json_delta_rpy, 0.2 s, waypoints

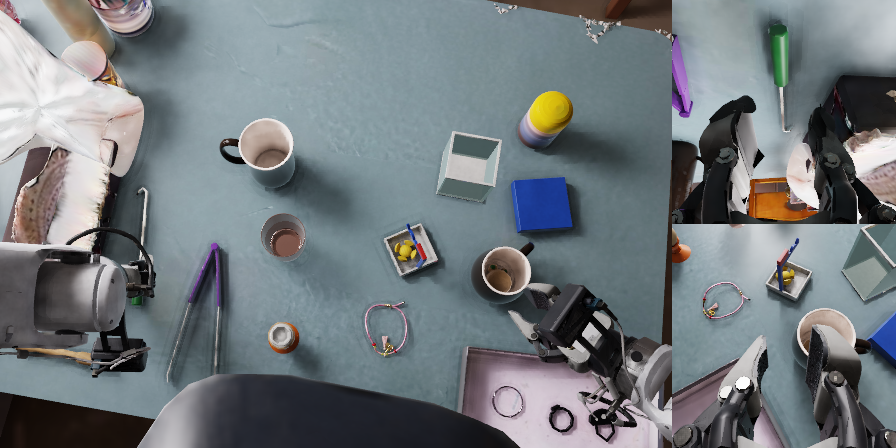R 332 -232 152, 41 77 -50, 88 -47 -1, 31. L 293 321 71, 24 10 -97, -16 99 6, 39. Camera 189 -6 1039, 23 4 -97, 17 -99 0

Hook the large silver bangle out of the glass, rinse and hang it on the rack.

{"right": {"position": {"x": 0.1, "y": 0.2, "z": 0.1}, "rotation": {"roll": 0.0, "pitch": -0.1, "yaw": 0.0}, "grip": 0.27}, "left": {"position": {"x": 0.6, "y": 1.4, "z": -36.0}, "rotation": {"roll": 0.7, "pitch": -5.1, "yaw": -0.5}, "grip": 0.32}}
